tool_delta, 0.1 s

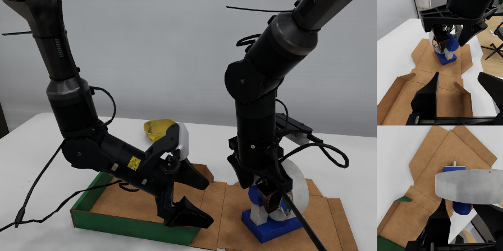R 124 346 426, 15 98 8, 42 1 -91, 64. L 26 355 415, 84 54 1, 1 0 -100, 90. Camera 435, 0 45 89, 100 0 0

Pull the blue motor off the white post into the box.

R500500500500500499459 L500500500500500500501
